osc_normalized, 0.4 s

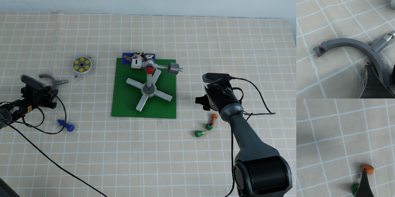R 375 -286 81, 17 -24 -96, -15 -96 22, 42. L 448 339 13, 69 -33 -64, -42 -91 0, 29. Camera 32 -47 927, 40 1 -92, 3 -100 0

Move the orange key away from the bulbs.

[0.008, 0.023, -0.084, 0.040, 0.179, -0.244, 0.16, 0.000, 0.000, 0.000, 0.000, 0.000, 0.000, 0.43]
